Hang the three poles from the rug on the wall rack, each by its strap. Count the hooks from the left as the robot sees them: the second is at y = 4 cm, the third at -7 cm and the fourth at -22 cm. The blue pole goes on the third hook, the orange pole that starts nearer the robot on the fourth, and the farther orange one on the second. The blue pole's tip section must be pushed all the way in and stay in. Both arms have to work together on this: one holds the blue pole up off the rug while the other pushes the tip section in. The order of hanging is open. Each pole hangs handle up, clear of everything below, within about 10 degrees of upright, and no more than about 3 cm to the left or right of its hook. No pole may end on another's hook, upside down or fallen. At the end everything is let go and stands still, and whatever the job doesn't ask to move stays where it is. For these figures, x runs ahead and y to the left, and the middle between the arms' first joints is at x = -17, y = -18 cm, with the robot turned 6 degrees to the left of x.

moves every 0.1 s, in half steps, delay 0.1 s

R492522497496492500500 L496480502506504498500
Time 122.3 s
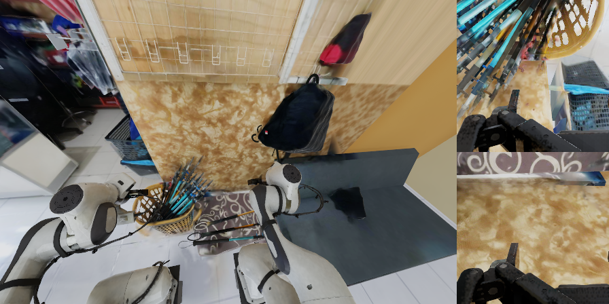C545 R559671357493590544401499485088e565622209 L401666331491588547402500481088e438625185

R483544496490486498500 L494458502514510496500
R467586494482474499500 L488416503525520493500
R456612495475464498500 L486392504533526490500
R454626494475460498500 L482380503535530489500
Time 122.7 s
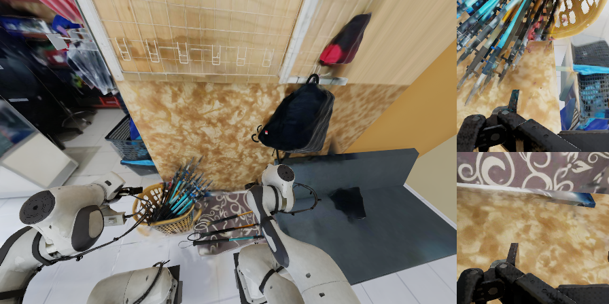C545 R554684355489594533404499470088e568618214 L399654332499581559401505491088e433629182

R455620496477460497500 L485384504535530489500
R459618490480462493500 L485380506535528489500
R460620487482460493500 L485380504535528489500
R461622486483460492494 L485380506535530489500
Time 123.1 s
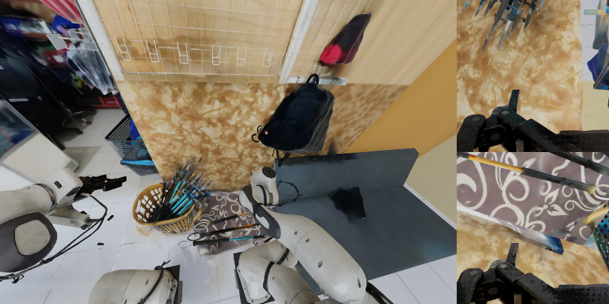C545 R544714352487599510420496440088e572604238 L394624333521559578402512517088e416636179

R463622485485460491494 L485380506537530489500
R465622485487458490488 L483380505537530489500
R466622482489458489493 L482380503535528491500
R468622481493458488486 L482378503535528491500
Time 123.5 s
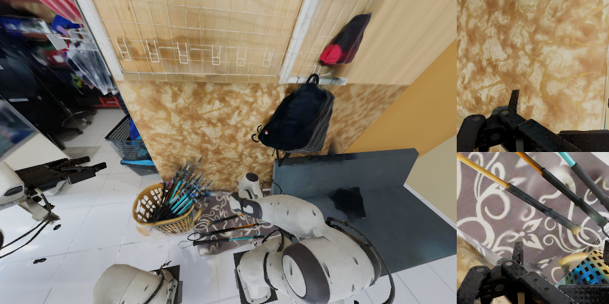C545 R537736348493600497440493420077e567598262 L391602334540537584408512538088e399640182

R466620482494456487493 L483376505535528491500
R467620479495456489487 L485388504533528490500
R470620480495456489493 L485398504529526492500
R472620480494456487485 L489432500520516496500
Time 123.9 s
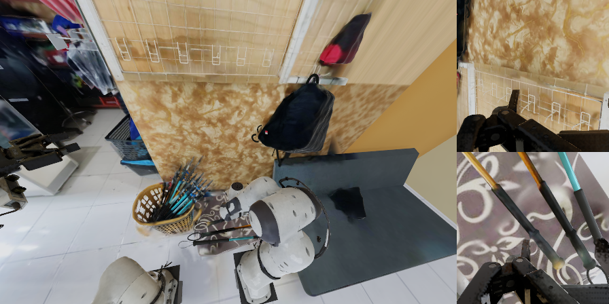C545 R530765342505599491474493404062e546603294 L387575335560510580420505560088e381643193

R472622480496458486490 L493458499512510497500
R480616485500460480490 L500486496
R488610483503462477500 L500494496
R493596488506466473500
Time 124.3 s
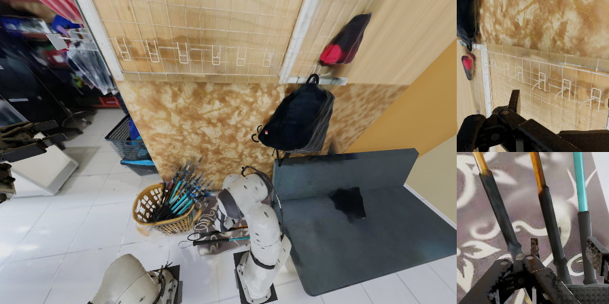C545 R526790337522597494504493400049e521620309 L386569335563505577422503563088e376644198

R501588491508472473500
R506558499507482480500
R500536500505488487500
R502508504
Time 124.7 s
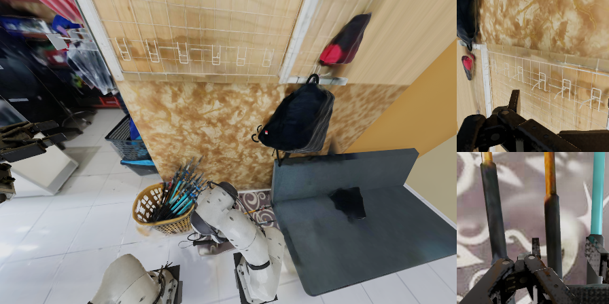C545 R526803335536593502518495402049e500636305 L386569335563505577422503563088e376644198

R504500505
hold
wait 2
R510524498
R520548496
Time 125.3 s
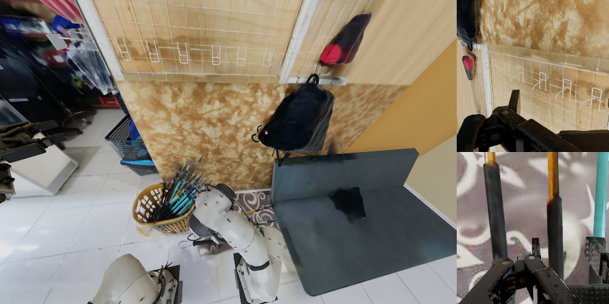C545 R526804335537593502519495402049e497642306 L386569335563505577423502563088e376644198

R532588497
R538606497503498501500
R532600499
R527584502
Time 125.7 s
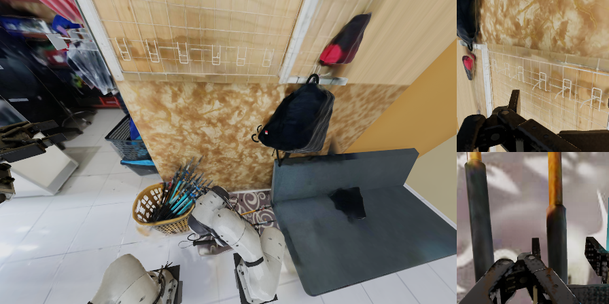C545 R535824334537593503521495402049e493658311 L386569335563505577423502563088e376644198

R512548503501502502460
R506524504501502502460
R500506500501500502460
R499502498500498500464
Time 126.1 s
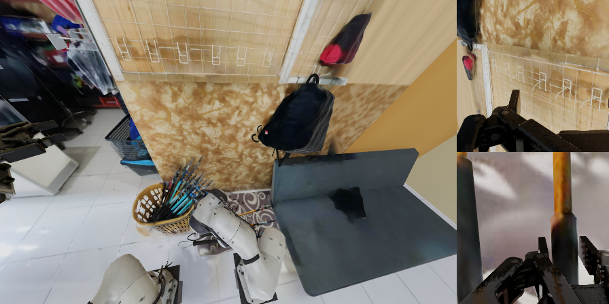C545 R536830335536593503520496402027e492668314 L386569335563505577423502563088e376644198

R501504497500500500474
R501502497500500500474
R501502497500500500474
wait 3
R494494496499500503490
R487486495
R469462489497496508490
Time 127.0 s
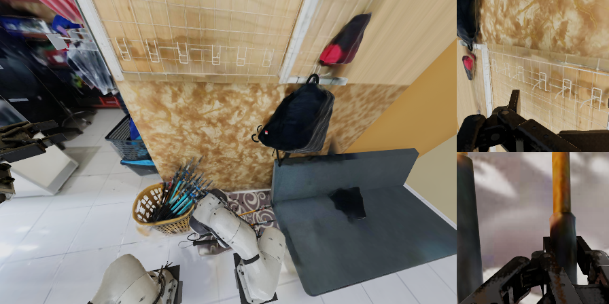C545 R536830334536593503520496402027e492666314 L386569335563505577423502563088e376644198

R456442488498494512490
R446420486497494514490
R445412482496492515490
R444404485496494515490
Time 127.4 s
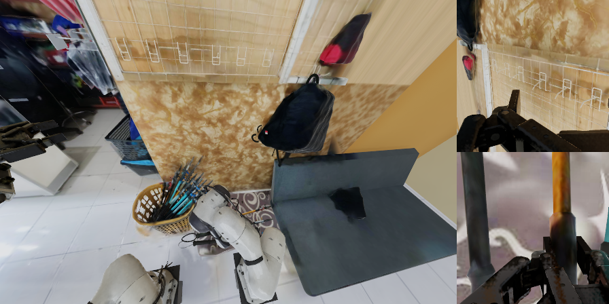C545 R526818331527596503525496403027e496652312 L386569335563505577423502563088e376644198

R449398487497496512490
R451390493497498512490
R453384492498498512490
R459378496498500512490
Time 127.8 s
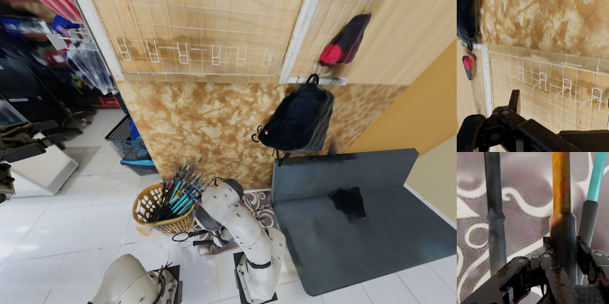C545 R514796329517598502528497404027e508628306 L386569335563505577423502563088e376644198

R461378499498502512490
R465378509501504513490
R469378513502506514490
R474382516504508515490
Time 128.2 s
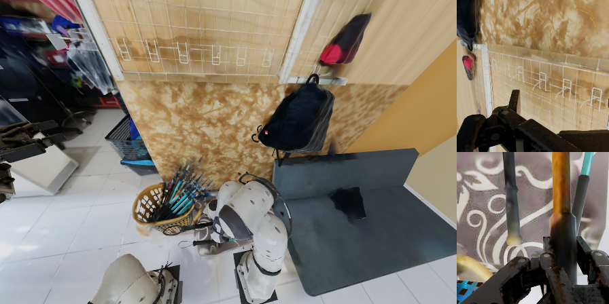C545 R505771331508600503526501403027e531606294 L386569335563505577423502563088e376644198

R476382521505510517490
R479382527509512520490
R480380530509514522490
R488382538509516522490
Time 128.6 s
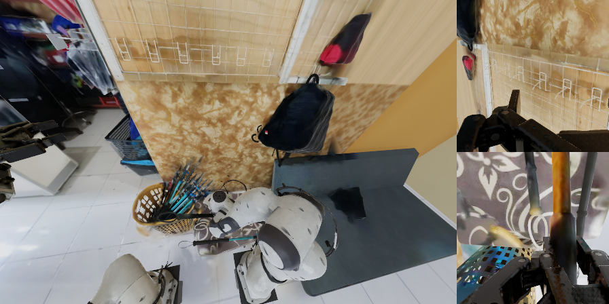C545 R499746336494599509517509402027e556597276 L386569335563505577423502563088e376644198

R490382543510520524490
R493382549513520525490
R493382549513520525490
R495384550513522525490
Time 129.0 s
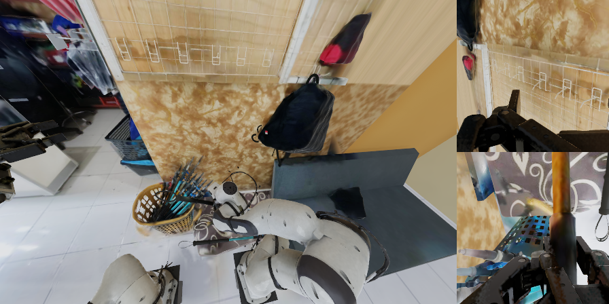C545 R496718348476595521497521402027e577599258 L386569335563505577423502563088e376644198

R493382551513522525490
R498384551514522527490
R500382550514524527490
R503384553514524527490
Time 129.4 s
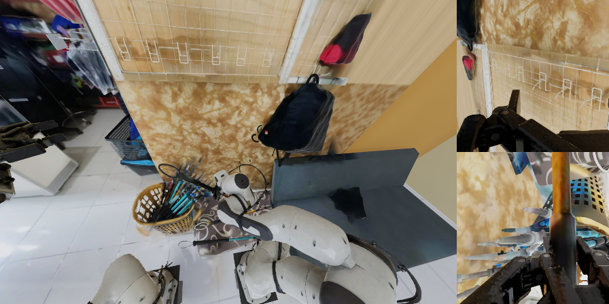C545 R496696357464587534478528406027e586603248 L386569335563505577423502563088e376644198

R501384554514524527490
R504384555513526529490
R508382553513526531490
R512384554515526530490
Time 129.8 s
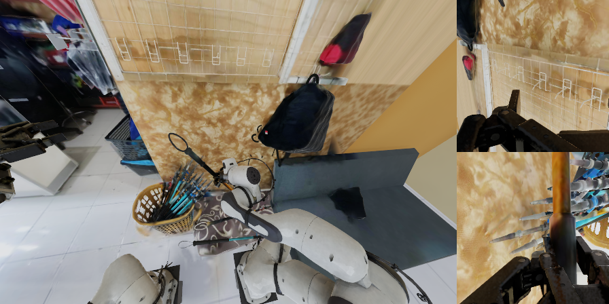C545 R496671369455574550455529416027e589606242 L386569335563505577423502563088e376644198

R513386555514528529490
R516384556513528529490
R516384558513528531490
R519384559514528533490
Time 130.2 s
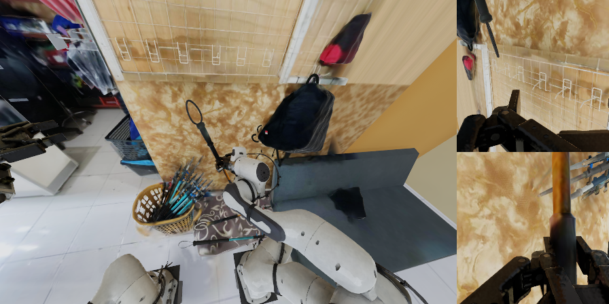C545 R500646381452557567432524430027e586607239 L386569335563505577423502563088e376644198

R519388559514530533490
R519388559513530531490
R518390562513528529490
R500412565510522524490
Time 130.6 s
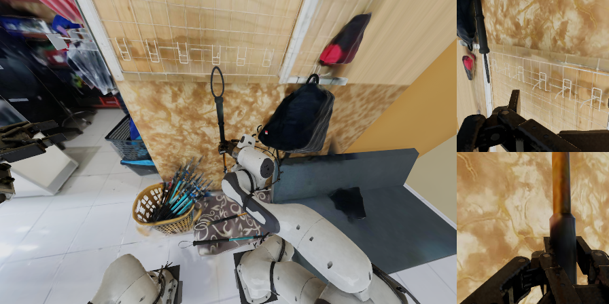C545 R504623393456538581415511449027e578604241 L386569335563505577423502563088e376644198

R482432569508518518490
R460464574505510511490
R449480574503504503490
R454490561
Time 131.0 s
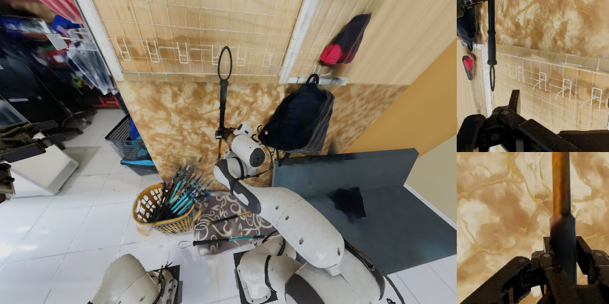C545 R497612409461530587409503458027e565598251 L386569335563505577423502563088e376644198

R468488546
R485490520
R494490507
R500492500
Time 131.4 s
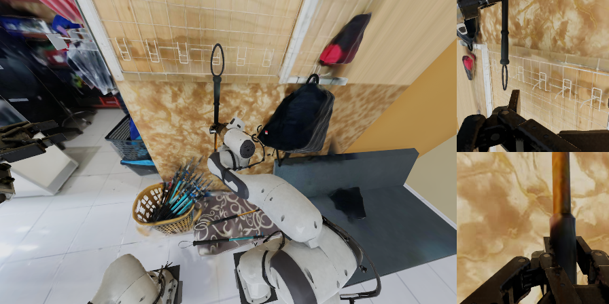C545 R493612416461530587409503458027e560597259 L386569335563505577423502563088e376644198

R503492501
R503492501
R503492501
R503492501
R503494501
R500496500
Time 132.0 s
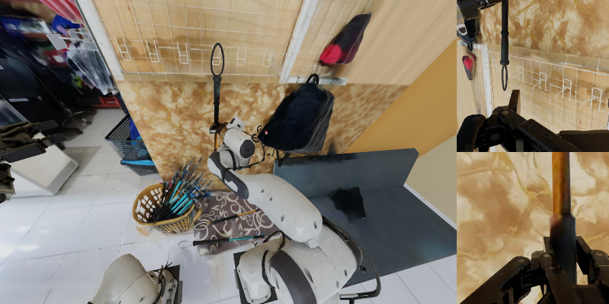C545 R493611416461530587409503458027e560597259 L386569335563505577423502563088e376644198

hold
hold
R502496499
R502496499
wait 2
R501498508498500501490
R501500517496500500490
R499504533491500499490
R496506541489500500490
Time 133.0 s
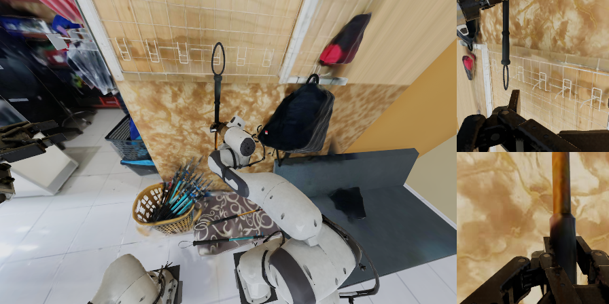C545 R493612419462532586409502459027e560597262 L386569335563505577423502563088e376644198

R497514538491500499490
R497522528493498499490
R497532512
R498536505
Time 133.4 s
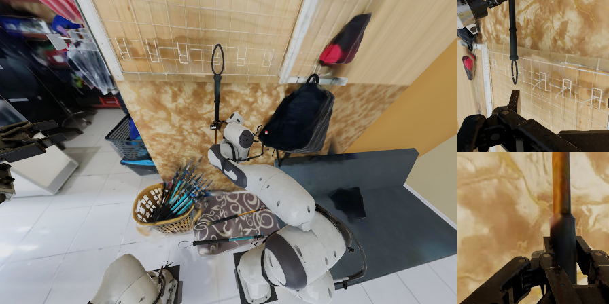C545 R493616425462538584409500458027e559596268 L386569335563505577423502563088e376644198

R498526501
R497514499
hold
hold
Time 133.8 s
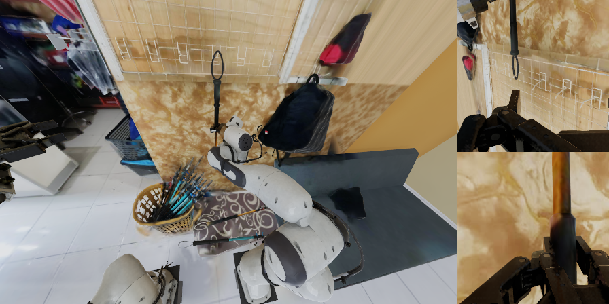C545 R493620425462537584409501458027e559596269 L386569335563505577423502563088e376644198

hold
hold
R500506500
R502512499
R500514500
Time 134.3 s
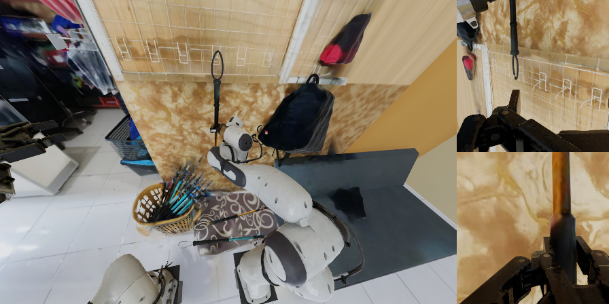C545 R492621425461537584409501458027e559596269 L386569335563505577423502563088e376644198

R501514502
R501514502
R501518502
R501524502
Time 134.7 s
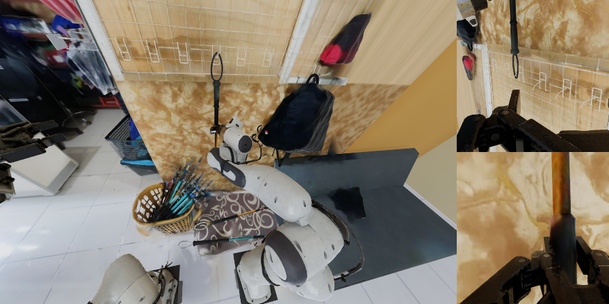C545 R492622425461536585409501458027e559596269 L386569335563505577423502563088e376644198

R500500500500500500490
hold
hold
hold
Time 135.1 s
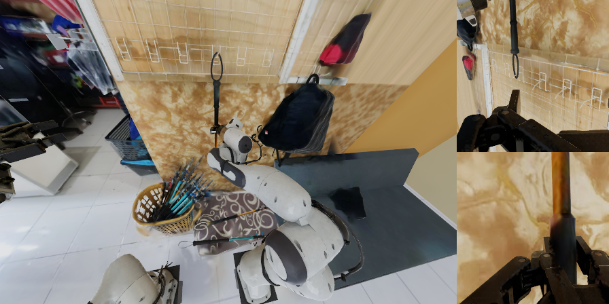C545 R492622425461536585409501458027e559596269 L386569335563505577423502563088e376644198

hold
R500500500500500500528
R500500500500500500528
R500500500500500500528
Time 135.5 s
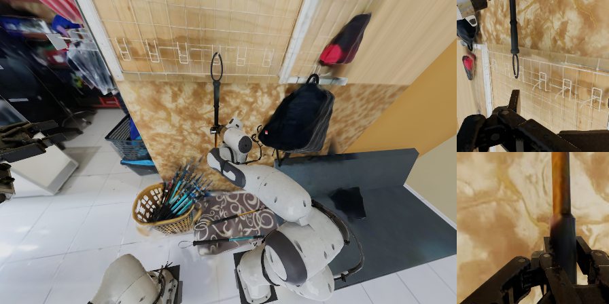C545 R492622425461536585409500458031e559596269 L386569335563505577423502563088e376644198

R502502499500500500520
R508498483500500500511
R516492467
R530484433
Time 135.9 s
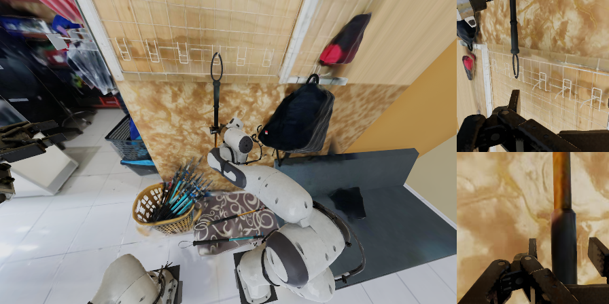C545 R493620423461535585409500458055e560596266 L386569335563505577423502563088e376644198

R541480413497498497500
R546522404489492489500
R547568412481486482500
R536610441477482477500
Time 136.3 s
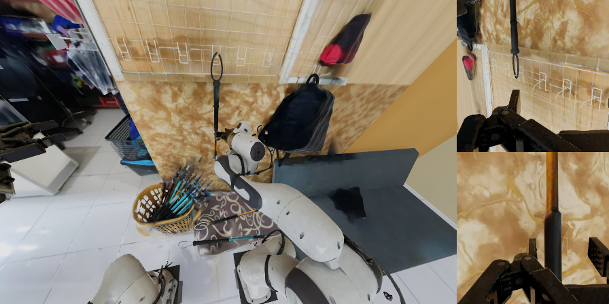C545 R503623403459544580412504453055e569599250 L386569335563505577423502563088e376644198

R527624460478482475500
R524630470478482475500
R525630467479482476500
R527626462479482476500
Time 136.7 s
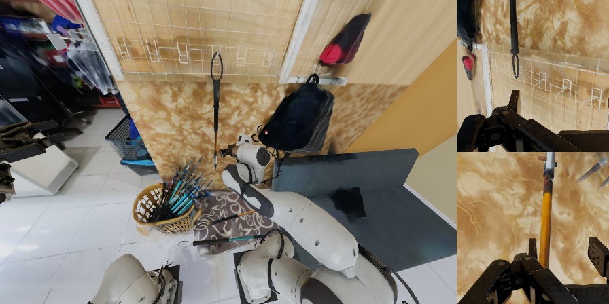C545 R508647397460562568419511442055e576601247 L386569335563505577423502563088e376644198

R527626462478482475500
R526628465478484475500
R525626467478484475500
R526630469480482474500
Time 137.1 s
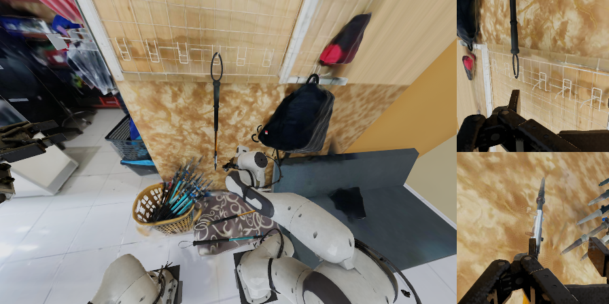C545 R514677388467580549431515429055e576600250 L386569335563505577423502563088e376644198

R525628467478482475500
R527628467478484475500
R525626467478484475500
R528628468480482474496
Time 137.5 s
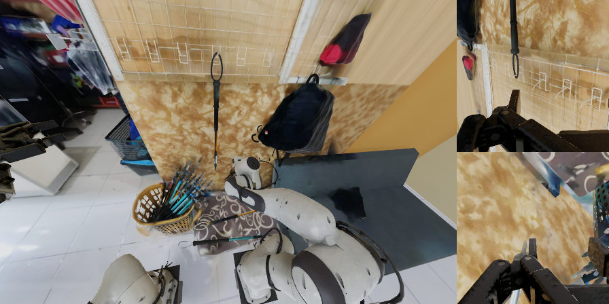C545 R519701381477591534443515419055e572598258 L386569335563505577423502563088e376644198

R529628470480480474500
R525626472483480475500
R523628473485478476500
R520628472485476476500
